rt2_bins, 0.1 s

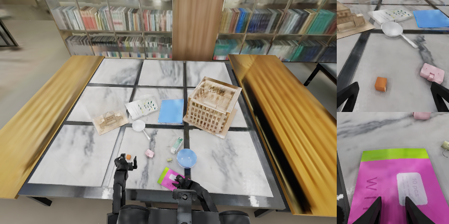R 319 29 21, 42 74 -53, 87 -49 1, 30. L 432 357 133, 93 -1 -36, 0 -100 2, 99. Camera -107 51 1182, 68 3 -73, 5 -100 0

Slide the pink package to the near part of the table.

0 129 134 128 129 129 130 179 128 128 128 128 128 128 3
